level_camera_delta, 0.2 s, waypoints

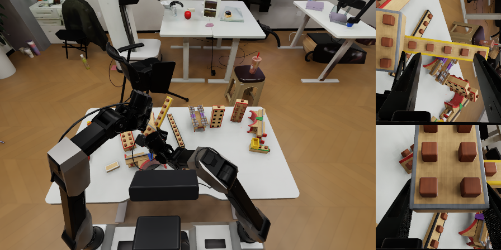R -153 672 477, -37 38 85, 45 -73 52, 64. L -164 537 495, 3 62 78, 32 -75 58, 56. Camera 804, 1 78 63, 100 -1 0

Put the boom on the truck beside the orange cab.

R490496500502496498459 L512498508502504501501
